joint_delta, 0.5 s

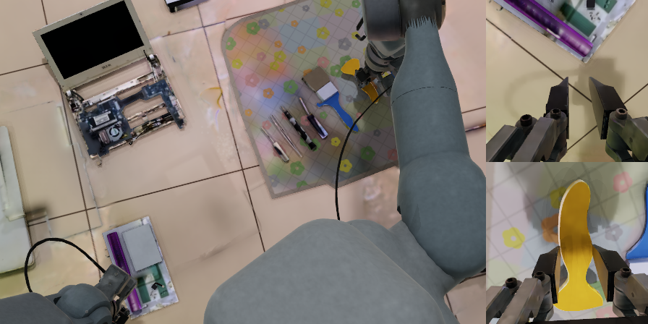R joints 16 57 -156 64 -30 8 19, 329 -517 47, 0 0 -100, 1 100 0, 30. L joints -33 -50 137 -116 -77 22 -16, 222 277 146, 0 0 -100, -94 -35 0, 18. Camera 102 27 1467, 17 -12 -98, -58 -81 0

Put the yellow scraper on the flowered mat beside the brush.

R435479575425456523489470 L500500500500500500500499
